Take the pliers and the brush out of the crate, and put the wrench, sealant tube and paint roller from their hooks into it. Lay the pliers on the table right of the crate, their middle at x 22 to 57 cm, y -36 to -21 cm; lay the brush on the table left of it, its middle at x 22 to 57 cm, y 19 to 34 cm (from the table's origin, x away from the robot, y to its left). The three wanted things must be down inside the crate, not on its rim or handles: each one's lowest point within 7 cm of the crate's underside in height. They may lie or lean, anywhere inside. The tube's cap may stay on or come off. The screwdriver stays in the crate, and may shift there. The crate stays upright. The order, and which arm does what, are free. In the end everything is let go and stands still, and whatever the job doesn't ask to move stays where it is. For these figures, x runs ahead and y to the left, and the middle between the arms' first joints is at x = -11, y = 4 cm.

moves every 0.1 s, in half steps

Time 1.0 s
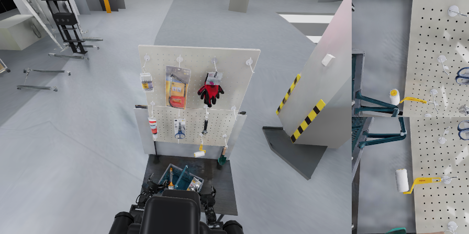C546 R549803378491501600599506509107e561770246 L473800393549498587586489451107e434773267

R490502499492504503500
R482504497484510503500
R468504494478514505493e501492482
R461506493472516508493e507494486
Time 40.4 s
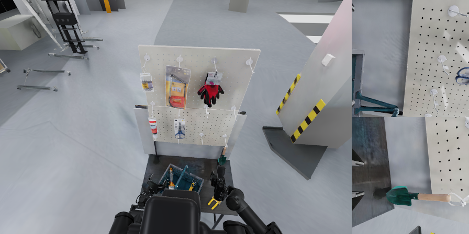C546 R570780387514560579598502480036e614750277 L473800393549498587586489451107e434773267

R584434500518490493500
R568450497514490493500
R556462498512492493500
R528484496506496498500
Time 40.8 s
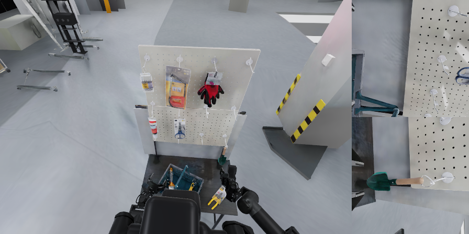C546 R585768387511550586599500487036e625735269 L473800393549498587586489451107e434773267

R510498495
R498502496
hold
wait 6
L506502502492498503495
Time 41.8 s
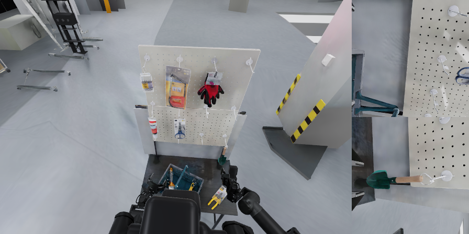C546 R585768387511549586599500488036e625734268 L473800394549499587586488451107e434772267

L510502501482494505495
L518500501475492510489e463492486
L522500501469490512491e454490495
L530498498469492512486
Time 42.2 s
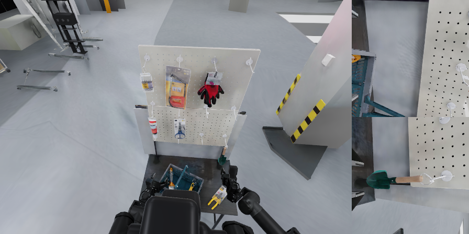C546 R585768387511549586599500488036e625734268 L474802395543517589590486459097e429771265

L530494500469492510490
L526496502469490510486e486502531
L526490506471488510490e487504549
L528492506469492512486
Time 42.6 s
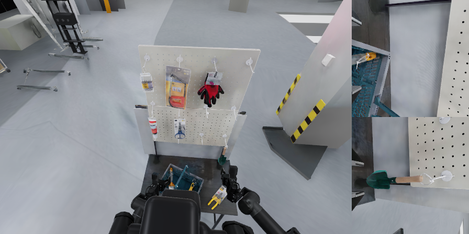C546 R585768387511549586599500488036e625734268 L480804394532546583595485472080e429772272

L529488508469492510490
L527486512471490510486
L523488513471488510490e545506577
L525490512471488510483e550500583
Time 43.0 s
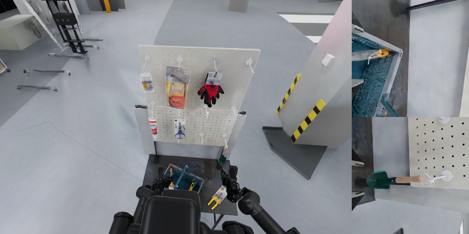C546 R585768387511549586599500488036e625734268 L484805394521567571598487483064e438774284

L519494515469490512487
L523500511467490510483
L519502513468490508489
L509516511471492510493
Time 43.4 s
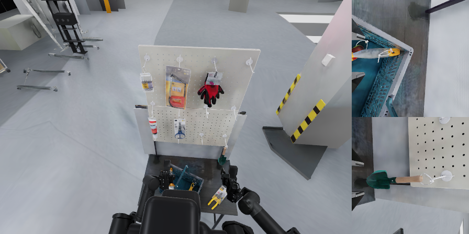C546 R585768387511549586599500488036e625734268 L488806394511583554599492493046e446772300

L505522508473494510500
L504520504478496507500
L500514504488498503500
L498514502492500503500
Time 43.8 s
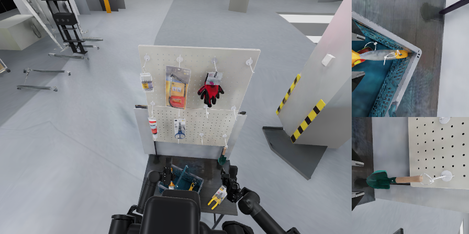C546 R585768387511549586599500488036e625734268 L489810394506590543600495496045e446769309

L498514500492500503500e475490522
L498514500492500503500e468490524
L492516501492500505500
L496512500494500502500
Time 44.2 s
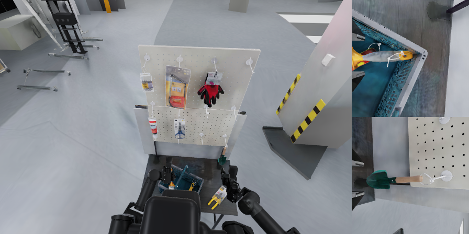C546 R585768387511549586599500488036e625734268 L488813394505592538600496496045e443767312

L500504500
Le484496507
Le484496507
L494502502
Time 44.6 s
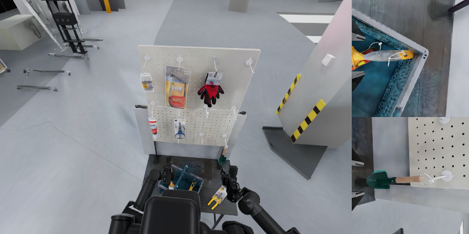C546 R585768387511549586599500488036e625734268 L489813394505593537600496496045e441767313

hold
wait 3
L500528504492498501500
L502558506484496501500
L505568510484496499500
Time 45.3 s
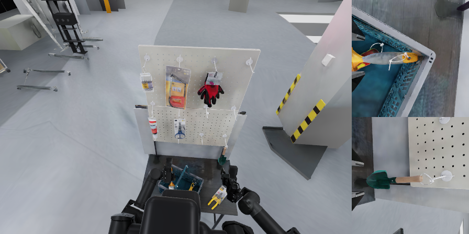C546 R585768387511549586599500488036e625734268 L488819395504595532600497498045e442766315

L509558511492496499500e486480533
L507548512496496500500e480482529
L499542508496498502500
L500526506
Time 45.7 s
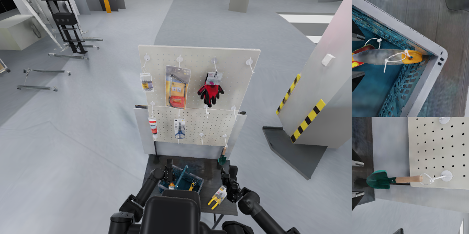C546 R585768387511549586599500488036e625734268 L489830397504596527600496501045e440762321

L502520506
L506518506e491488517
L504518504e487488517
L496516506
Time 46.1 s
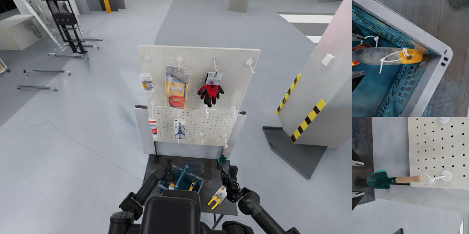C546 R585768387511549586599500488036e625734268 L490834398504596527600495502045e439761323

L500514504
L502512504
L504512504
L504510504e491490513
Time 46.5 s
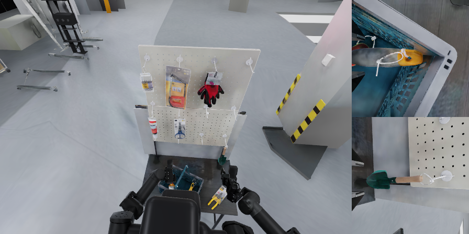C546 R585768387511549586599500488036e625734268 L490837399504596527600496502045e440760324

L502504502e489492511
L496500502
hold
hold
hold
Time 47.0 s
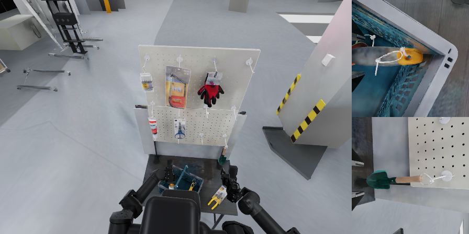C546 R585768387511549586599500488036e625734268 L490837399504596527600495502045e439759326

L500500500500500500460
L500500500500500500460
L500500500500500500468
L500500500500500500479
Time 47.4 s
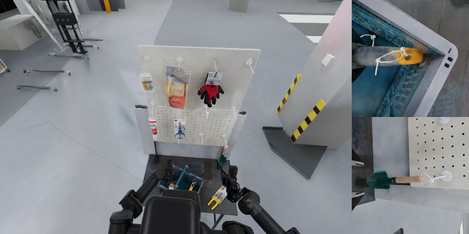C546 R585768387511549586599500488036e625734268 L490837399504596527600495501022e439759326

L500500500500500500479
L500500500500500500479
L506496500506502494490
L512492501511504487490
L516486501517508479490
L518480501520510475490
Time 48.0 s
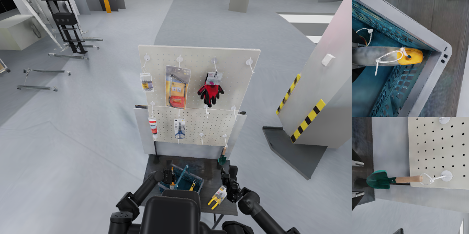C546 R585768387511549586599500488036e625734268 L493834400516592536599484497022e433761322

L506450498519502481490
L497422492513496487490
L496402506506498494490e464490500
L493396518500500500490e480476527
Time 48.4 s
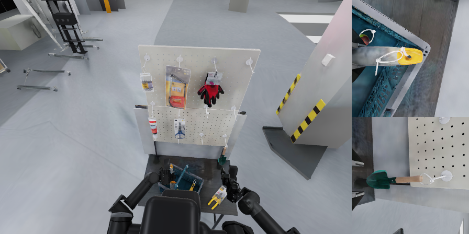C546 R585768387511549586599500488036e625734268 L493820400522588541597477496022e426761319

L490390533498504506490
L490390533496506506490
L480412527496502506490
L469436518496500504490
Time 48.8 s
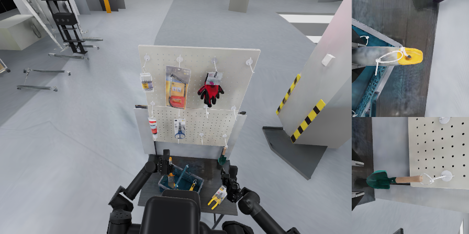C546 R585768387511549586599500488036e625734268 L490801404519591537598482494022e425755326

L478472507
L488490507
hold
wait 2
L474488496494496502490
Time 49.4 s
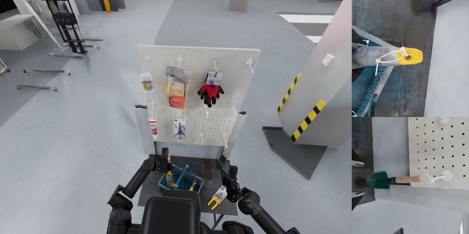C546 R585768387511549586599500488036e625734268 L487799404518592536598483495022e424754328

L447478493486494503490
L429486495486492503490
L425500493486490505490
L427510487486490505490e452478497
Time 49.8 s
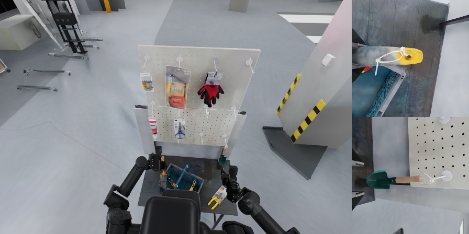C546 R585768387511549586599500488036e625734268 L474797402514595527599484502022e418751328

L431522485488492505490e447476493
L429528485488492507490
L437530482488494507490
L439540480486492507490
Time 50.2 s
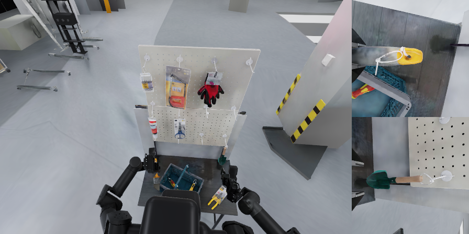C546 R585768387511549586599500488036e625734268 L461802399509598520599489508022e410748326

L443548480484492505490e470484494
L444550478484492505490e470482496
L453554483486492507490
L467562484486490505490
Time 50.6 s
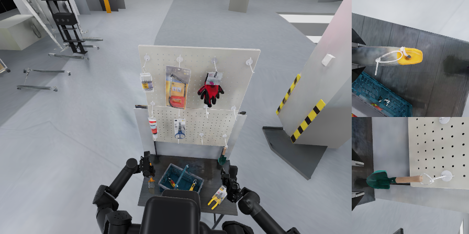C546 R585768387511549586599500488036e625734268 L451813395505599510599494515022e407746326

L477566482484490503490
L487570481484492501490
L497572484484492501490
L503570486484492501490
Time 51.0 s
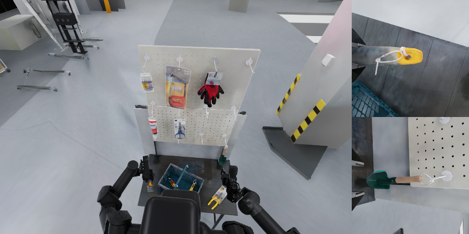C546 R585768387511549586599500488036e625734268 L448825392503600501598497521022e411748327

L503566488486494501490
L503560492490496501490
L504548494492496503490
L504538496494496500490
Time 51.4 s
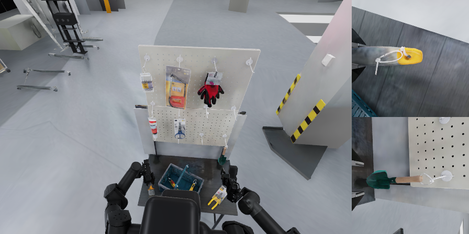C546 R585768387511549586599500488036e625734268 L448837390502600493597500525022e418748331

L504526498
L500520498
L502520500
L502518500
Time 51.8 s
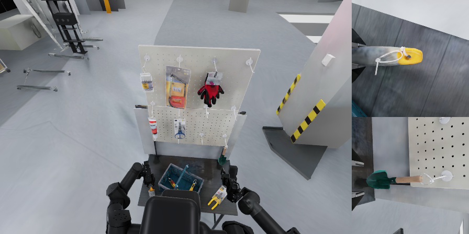C546 R585768387511549586599500488036e625734268 L448843389503600492597500526022e422748333

L504514502
L502514502
L502514502
L502514502
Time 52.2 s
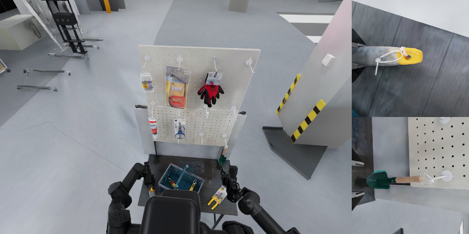C546 R585768387511549586599500488036e625734268 L448846389503600492597500526022e424748334

L502510502
L502504502498500500522
L502500502500500500522
L502498502500500500519
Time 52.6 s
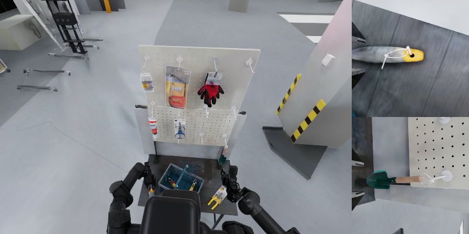C546 R585768387511549586599500488036e625734268 L449847390502600492597500526039e426747335

L500500500500500500506
hold
hold
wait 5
L500474502
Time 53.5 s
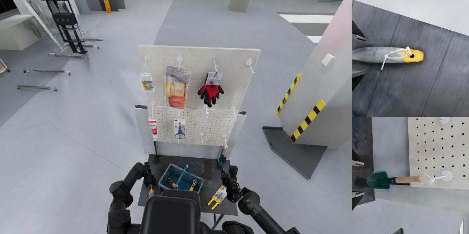C546 R585768387511549586599500488036e625734268 L449847390502600491597500526043e426747335

L500446504
L499430508508500499500
L498426506514502501500
L498414506524504502500
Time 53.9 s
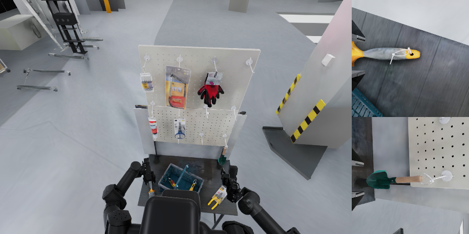C546 R585768387511549586599500488036e625734268 L449831392501600498597500525043e415749328

L501400510532506502500
L503394510536506502500
L503392512536506502500
L503392514536506504500
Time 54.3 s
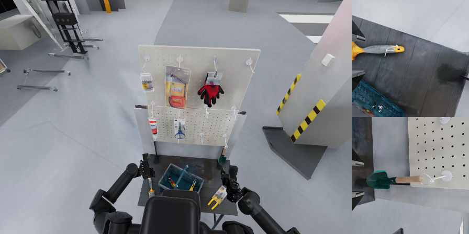C546 R585768387511549586599500488036e625734268 L450810395500597523598495520043e403748319

L503392520536506504500
L507396522536508502508
L506398526538506501508e461472489
L508400530538506501512e465470492
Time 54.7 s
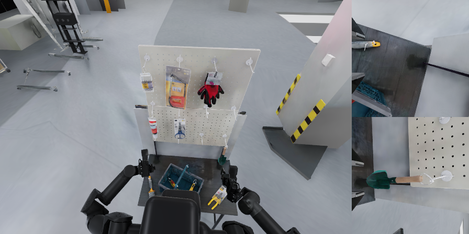C546 R585768387511549586599500488036e625734268 L451789400500588548599493514050e396745315

L508402530536508504508
L512400533536508504511
L510398535538508503508
L512398533538508501512
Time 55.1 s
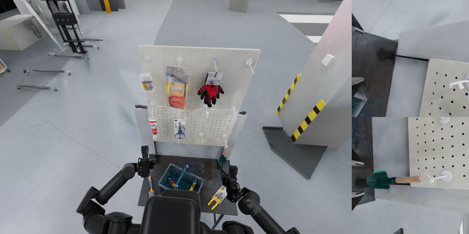C546 R585768387511549586599500488036e625734268 L453770407501572569600493506062e392741315

L510400531538506501508
L510400533538506501508
L512400531538508501505
L510398531538508501500
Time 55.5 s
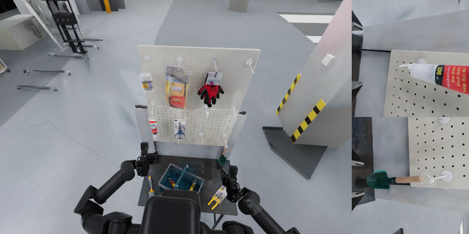C546 R585768387511549586599500488036e625734268 L455753413504554584600493500071e391739315

L510400529538508501500
L510400529538508501500
L510402529536508502500
L510402529536506502500
